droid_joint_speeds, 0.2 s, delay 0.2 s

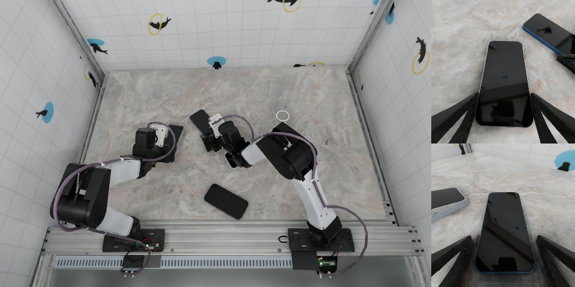R joints 43 130 62 39 4 3, 424 52 13, 71 52 -47, 60 -80 1, 93. L joints -13 86 29 10 3 -2, 341 225 37, 65 -19 -73, -20 -98 7, 72. Camera -163 -14 951, 49 5 -87, 1 -100 -5

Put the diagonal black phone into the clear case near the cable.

[0.01, 0.02, 0.01, 0.00, 0.01, 0.00, 0.00, 0.00, 0.07, -0.01, 0.06, 0.00, 0.00, 0.26]
